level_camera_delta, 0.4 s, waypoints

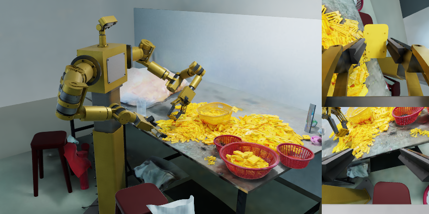R 3 714 1569, 59 55 59, 51 31 -81, 90. L 75 740 1848, -55 63 -55, -70 -70 -11, 46. Camera 873, 0 34 94, 100 0 0

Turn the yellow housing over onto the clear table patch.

R505499522504493491500 L499494492495493510495
